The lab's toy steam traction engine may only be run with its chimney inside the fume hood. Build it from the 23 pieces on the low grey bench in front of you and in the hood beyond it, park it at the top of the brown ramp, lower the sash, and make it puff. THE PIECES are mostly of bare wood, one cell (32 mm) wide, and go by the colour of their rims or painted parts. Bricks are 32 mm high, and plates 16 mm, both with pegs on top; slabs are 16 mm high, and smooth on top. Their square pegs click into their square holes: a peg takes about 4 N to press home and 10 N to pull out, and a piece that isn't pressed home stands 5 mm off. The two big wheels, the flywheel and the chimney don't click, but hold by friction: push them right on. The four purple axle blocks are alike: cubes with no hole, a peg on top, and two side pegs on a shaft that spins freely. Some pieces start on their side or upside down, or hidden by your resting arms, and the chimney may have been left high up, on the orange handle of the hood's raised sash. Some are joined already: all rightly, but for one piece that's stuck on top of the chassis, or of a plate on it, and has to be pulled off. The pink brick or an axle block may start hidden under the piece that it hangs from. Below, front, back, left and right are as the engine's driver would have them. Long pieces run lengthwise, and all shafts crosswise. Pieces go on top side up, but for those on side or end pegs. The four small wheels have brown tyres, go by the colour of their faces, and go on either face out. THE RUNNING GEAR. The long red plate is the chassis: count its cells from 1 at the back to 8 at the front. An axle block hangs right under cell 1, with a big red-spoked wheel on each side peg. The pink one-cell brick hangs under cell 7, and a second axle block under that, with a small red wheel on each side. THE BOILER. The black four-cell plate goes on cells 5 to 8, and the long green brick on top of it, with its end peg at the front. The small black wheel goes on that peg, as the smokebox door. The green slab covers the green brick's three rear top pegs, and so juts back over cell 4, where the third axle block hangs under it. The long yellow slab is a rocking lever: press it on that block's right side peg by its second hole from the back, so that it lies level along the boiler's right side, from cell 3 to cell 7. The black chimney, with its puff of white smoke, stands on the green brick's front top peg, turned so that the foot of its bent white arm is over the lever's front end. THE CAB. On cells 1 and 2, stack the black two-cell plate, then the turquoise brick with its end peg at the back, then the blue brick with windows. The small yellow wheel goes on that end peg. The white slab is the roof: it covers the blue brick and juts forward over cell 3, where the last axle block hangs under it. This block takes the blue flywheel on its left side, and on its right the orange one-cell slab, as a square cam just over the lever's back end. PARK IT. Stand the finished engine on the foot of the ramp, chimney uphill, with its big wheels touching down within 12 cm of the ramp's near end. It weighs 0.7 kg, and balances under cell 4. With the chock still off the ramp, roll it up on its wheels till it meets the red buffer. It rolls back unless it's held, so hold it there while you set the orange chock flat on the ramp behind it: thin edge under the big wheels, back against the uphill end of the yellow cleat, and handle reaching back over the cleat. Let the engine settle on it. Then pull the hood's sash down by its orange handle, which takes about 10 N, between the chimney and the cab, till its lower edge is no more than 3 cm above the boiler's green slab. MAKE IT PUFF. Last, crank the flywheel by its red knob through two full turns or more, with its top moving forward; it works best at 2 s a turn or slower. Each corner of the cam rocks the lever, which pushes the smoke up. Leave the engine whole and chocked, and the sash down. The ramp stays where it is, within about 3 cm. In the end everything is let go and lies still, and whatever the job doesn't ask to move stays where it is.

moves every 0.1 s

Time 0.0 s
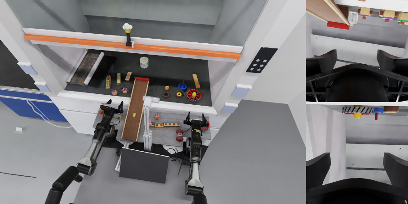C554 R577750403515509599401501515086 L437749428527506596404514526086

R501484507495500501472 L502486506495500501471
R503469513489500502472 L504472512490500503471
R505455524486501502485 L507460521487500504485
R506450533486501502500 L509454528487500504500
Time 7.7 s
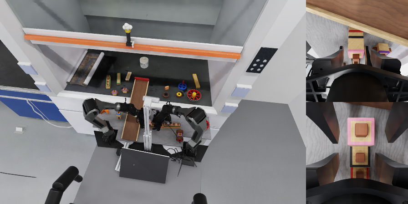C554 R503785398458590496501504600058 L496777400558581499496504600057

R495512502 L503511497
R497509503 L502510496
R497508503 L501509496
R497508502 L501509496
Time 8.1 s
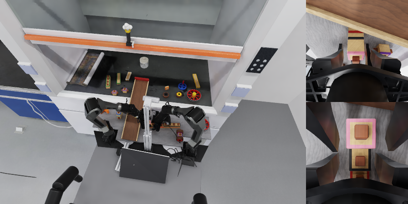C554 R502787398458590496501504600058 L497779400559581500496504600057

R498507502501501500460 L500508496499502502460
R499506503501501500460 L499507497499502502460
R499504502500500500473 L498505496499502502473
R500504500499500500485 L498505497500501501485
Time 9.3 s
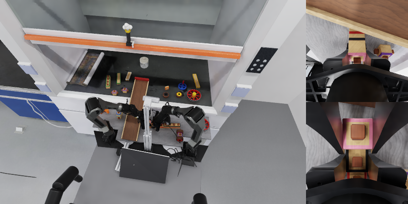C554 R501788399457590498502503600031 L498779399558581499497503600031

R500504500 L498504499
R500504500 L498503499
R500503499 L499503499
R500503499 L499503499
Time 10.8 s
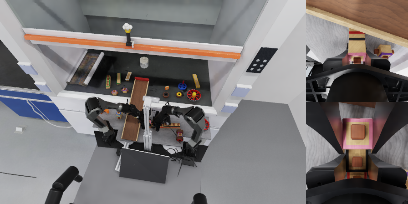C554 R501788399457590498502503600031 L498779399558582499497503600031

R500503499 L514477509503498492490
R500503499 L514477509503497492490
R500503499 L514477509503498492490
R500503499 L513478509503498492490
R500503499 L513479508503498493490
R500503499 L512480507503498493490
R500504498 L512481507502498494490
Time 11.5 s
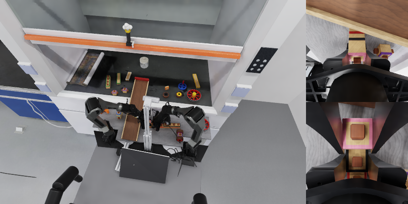C554 R501787399456590498502503600031 L498779400558581499498503600031

R500504498 L512481507502498494490
R500504498 L512481507502498493490
R500504498 L512481507502497493490
R500504498 L511482507503497494490
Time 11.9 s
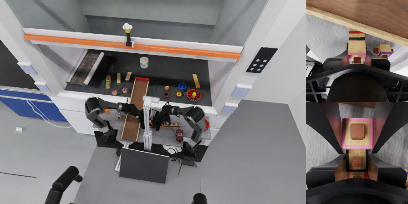C554 R501787399456590498502503600031 L498779400558581499498503600031

R500504498 L511482506502497494490
R500504498 L512482506502497494490
R500504498 L512482506503498494490
R500504497 L511484506503498494490
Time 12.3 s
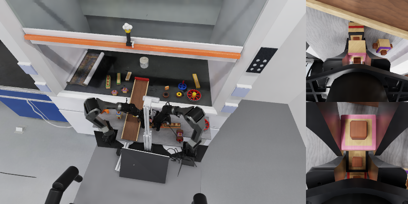C554 R502788399457590499502503600031 L500774401562578501497501600031

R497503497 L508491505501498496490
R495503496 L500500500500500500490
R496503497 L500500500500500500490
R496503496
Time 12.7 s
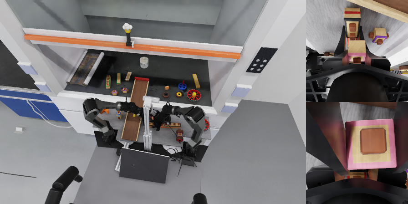C554 R502788399457590499502503600031 L503770403566575504495500600028

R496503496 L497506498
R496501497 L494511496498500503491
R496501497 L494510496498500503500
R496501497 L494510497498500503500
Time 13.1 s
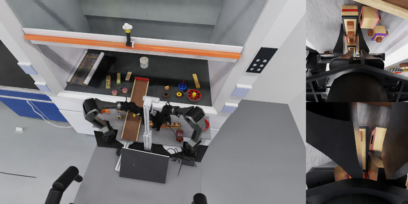C554 R502788399457590498502503600031 L503770403566575504496499600016

R496501497 L494510496498500503500
R496501497 L494511496498500503500
R496501497 L494511496498500503500
R496501497 L495510497498500503500
R496501497 L495510497498500503500
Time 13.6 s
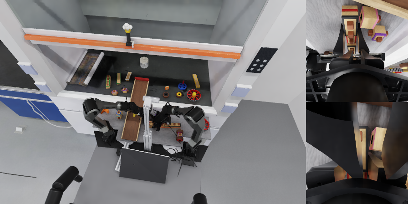C554 R502788399457590498502503600031 L503770403567575504496499600016

R496501497 L495510496498500503500
R496501497 L487506497498500503500
R496501497 L479503497498501504500
R496501497 L471496503499499503500
R496501497 L466493507499497502500
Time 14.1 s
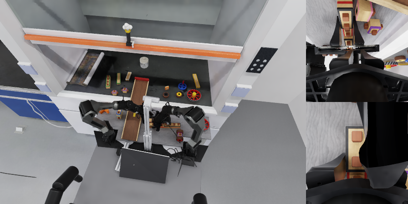C554 R502788399457590498501503600031 L501762406571570508492496600016

R497501498 L462497515500493503500
L460501520500491503500
L462503524501488503540
L464504525501487502540
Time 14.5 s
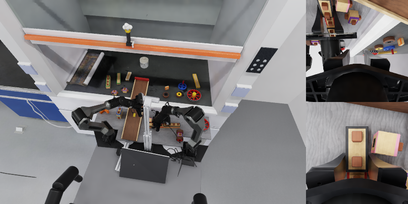C554 R501788399457590498501502600031 L492751417574563524477490597040

L466506522501488502525
L468508519500488503506
L477517509498493505500
L486526500495498507500
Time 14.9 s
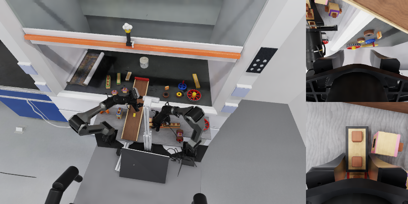C554 R501788399457590498501502600031 L485744424574556538464485592055

L491531495494501508500
L492533494493501508500
L493532494493501508500
L493532493493501508500
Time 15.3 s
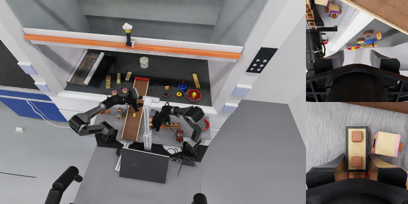C554 R501788399457590498501502600031 L485745424573557537464486592055

L494529494494502507500
L496523496495501506500
L498513498497501503500
L499505499
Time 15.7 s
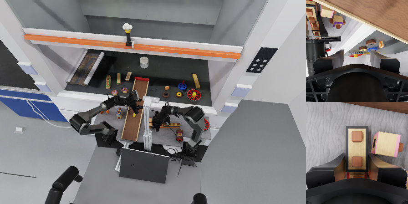C554 R501788399457590498501503600031 L483751423570563534466488593055

L500502499
hold
hold
hold
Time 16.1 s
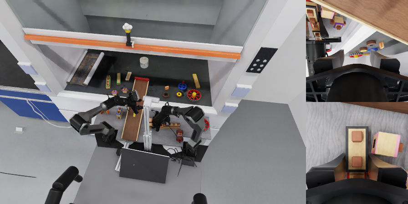C554 R501788399457590498501503600031 L483751423570563534466488593055

R501492500 L495494494503500498500
R501483500 L489488489506500496500
R500476502501500501490 L485482485509499494500
R499469505503499502490 L484480484511499493500
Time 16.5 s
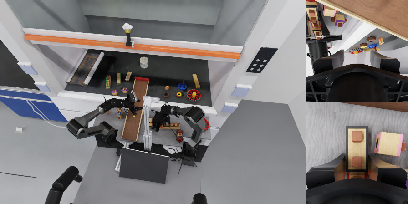C554 R501786397458591496502505600031 L480748419573557537465485592055

R496465509505499504490 L489486490508499495500
R495464512506500505490 L494492496505499498500
R497465516507501505490 L498496500
R498467519507501505490 L499497501
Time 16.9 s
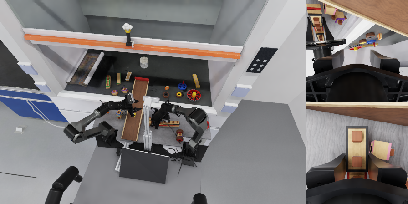C554 R499779399456590498501503600031 L478746417574554540464482592055

R503466526508502505490 L499497502
R507464532508503506490 L499496503
R516465536508504504490 L499497503
R523467538507504503490 L499497503
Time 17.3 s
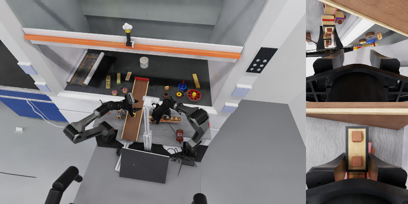C554 R501772407453588503505500600031 L478746417574554540464481591055

R525470535506504502490 L499498502
R531481529503504500490 L500499502
R533490522501504498490
R533496517499503497490
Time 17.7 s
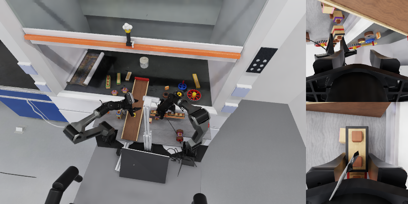C554 R510770415454589504510501599031 L478745418574553542463480591055

R523496513
R518500510500501499490
R514502507501501500490
R513504506500501500490
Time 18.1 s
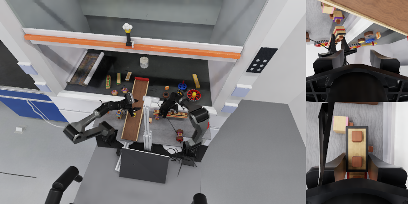C554 R515772417456590502511503599031 L478745418574553542463480591055

R512504504
R509501505501502500490
R506500505
R504500505502502501490
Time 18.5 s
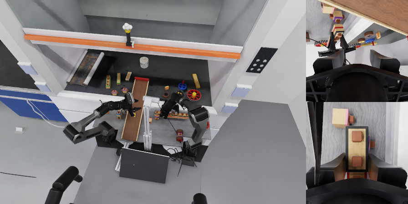C554 R517775416458591500511505599031 L478745418574553542463480591055

R504502504
R503502505502501502490
R503501505502501502490
R503498505502502502490
